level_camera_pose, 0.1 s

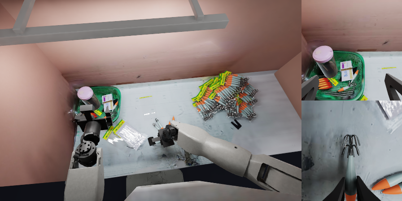R 80 923 178, -21 98 -7, -30 0 95, 16. L -227 606 251, -12 39 91, 99 2 12, 90. Base. Head -6 66. Camera 977, 1 90 44, 100 -1 0
R520731294479598493470500595016 L443652313488539591599502512090 B500500500 E500500

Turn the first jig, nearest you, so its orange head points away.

R518731292481597487447501585001 L443652313488539591599502512089
